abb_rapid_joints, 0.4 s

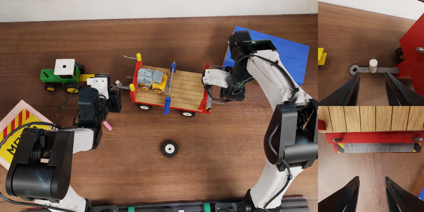R joints 4 113 89 -67 -6 -73, 364 -207 95, -4 11 -99, 97 -22 -6, 40. L joints -8 103 31 41 10 -10, 413 166 66, 82 -28 -50, -17 -95 26, 39. Camera 23 28 898, 36 -2 -93, -4 -100 0
T_ROB_R: MoveAbsJ [4.3,113.1,89.2,-67.5,-5.8,-73.5], vmax, fine, tool0;
T_ROB_R: g_MoveTo 40.5;
T_ROB_L: MoveAbsJ [-7.7,102.5,31.3,41.0,10.3,-10.5], vmax, fine, tool0;
T_ROB_L: g_MoveTo 39.4;

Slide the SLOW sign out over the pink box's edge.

T_ROB_R: MoveAbsJ [4.5,102.8,93.5,-73.0,-10.3,-79.0], vmax, fine, tool0;
T_ROB_R: g_MoveTo 40.3;
T_ROB_L: MoveAbsJ [-4.4,90.5,28.4,28.7,10.3,-11.2], vmax, fine, tool0;
T_ROB_L: g_MoveTo 39.9;
